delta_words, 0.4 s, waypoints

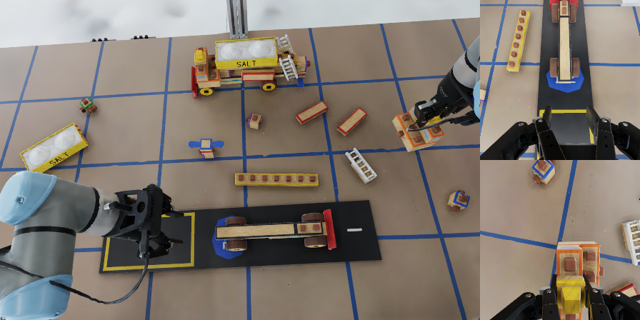R 425 685 390, 0 100 0, -97 0 -23, 32. L -174 665 129, 48 88 2, 4 0 -100, 54. Camera 807, -5 92 40, 100 6 0

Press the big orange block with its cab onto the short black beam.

R left 190 up 25 near 104 cw 8 close 32 L right 0 open 1
